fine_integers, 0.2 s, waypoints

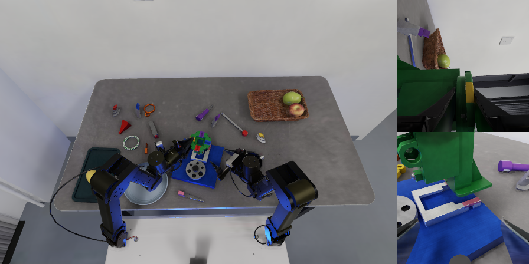R 322 -109 67, 67 67 -33, 71 -71 1, 84. L 362 11 156, 69 -72 3, -2 2 100, 16. Camera -121 -34 986, 53 2 -85, -1 -100 -3
32206,-10874,6693,-20821,-8645,-14854,8418,36227,1059,15560,14642,5845,6067,1583

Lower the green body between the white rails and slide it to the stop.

32195,-10875,6670,-20864,-8634,-14841,8492,36528,1357,15125,14605,6074,6168,0
